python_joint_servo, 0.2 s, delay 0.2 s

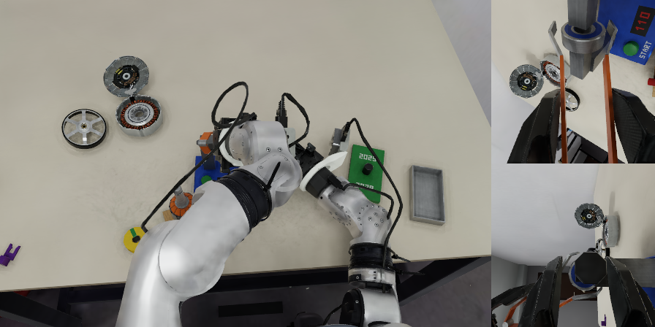R joints -29 -4 -30 24 85 50 -3, 418 -111 105, 88 47 0, 0 0 -100, 37. L joints -112 -1 -105 43 -28 59 -51, 402 -15 159, 57 20 -80, -82 20 -54, 38. Camera 60 31 687, 48 -12 -87, -25 -97 0
right.servo_j([-0.501, -0.072, -0.522, 0.416, 1.480, 0.870, -0.045])
right.gripper.move(0.037)
left.servo_j([-1.953, -0.014, -1.841, 0.758, -0.494, 1.028, -0.893])
left.gripper.move(0.038)

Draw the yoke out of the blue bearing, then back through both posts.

right.servo_j([-0.502, -0.074, -0.516, 0.424, 1.465, 0.863, -0.033])
right.gripper.move(0.015)
left.servo_j([-1.947, -0.012, -1.845, 0.762, -0.491, 1.024, -0.894])
left.gripper.move(0.035)
